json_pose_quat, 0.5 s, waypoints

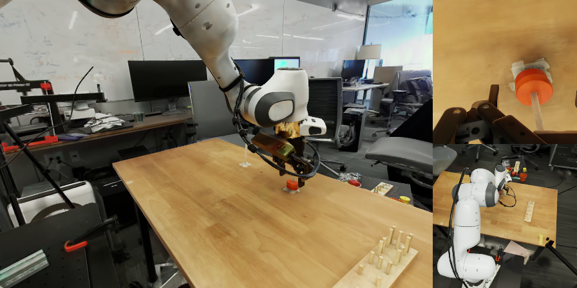R 735 48 39, 18 7 -98, 8 99 8, 71. Camera 206 -346 367, 51 80 -30, 84 -55 -5
{"arm": {"position": [0.735, 0.048, 0.039], "rotation": [0.089, 0.043, 0.994, 0.037], "gripper": 0.071}}

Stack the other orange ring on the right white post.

{"arm": {"position": [0.677, 0.048, 0.123], "rotation": [0.092, 0.046, 0.994, 0.037], "gripper": 0.072}}
